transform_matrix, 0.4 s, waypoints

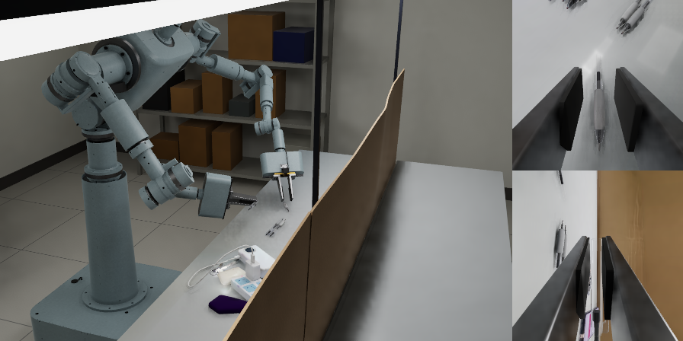R 364 34 91, 85 48 -20, 23 0 97, 9. L 433 210 47, 34 -62 -71, -87 -49 0, 27. Camera 1001 -1676 867, -32 88 -34, 94 34 0
right matrix: -0.472 0.233 0.850 0.364 0.875 0.000 0.485 0.034 0.113 0.972 -0.204 0.091; gripper: 0.009
left matrix: 0.350 -0.872 0.341 0.433 -0.618 -0.489 -0.616 0.210 0.704 0.005 -0.710 0.047; gripper: 0.027

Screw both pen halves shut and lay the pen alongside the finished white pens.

right matrix: -0.471 0.234 0.850 0.364 0.874 -0.001 0.485 0.034 0.114 0.972 -0.204 0.091; gripper: 0.003
left gripper: 0.018
